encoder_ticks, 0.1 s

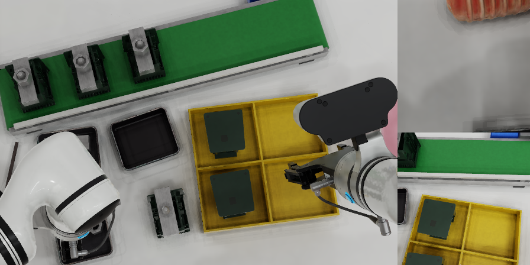R joints 54 79 -156 -122 40 75 94, 291 -152 137, 32 4 -95, 13 -99 0, 61. L joints -51 -103 143 74 -49 -83 -153, 288 194 38, 1 21 -98, 100 -5 0, 32. Camera 166 35 950, 23 -5 -97, -22 -97 0
2663,2943,274,662,2501,2897,3121,61,1473,875,3673,2894,1489,1098,310,32

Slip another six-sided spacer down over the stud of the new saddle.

2663,2943,274,662,2501,2897,3121,62,1480,859,3683,2863,1501,1126,319,33
